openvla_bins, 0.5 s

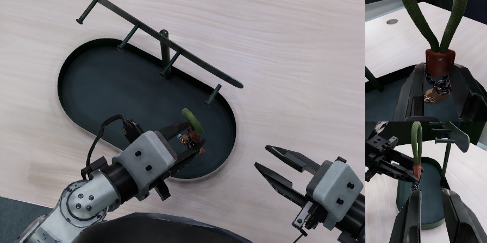R 105 47 635, -79 -51 34, 59 -79 17, 19. L 13 20 688, 78 -48 41, 57 82 -12, 23. Camera 807, 0 -20 -98

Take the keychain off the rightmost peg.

128 128 128 128 128 128 61 128 123 132 128 116 109 0
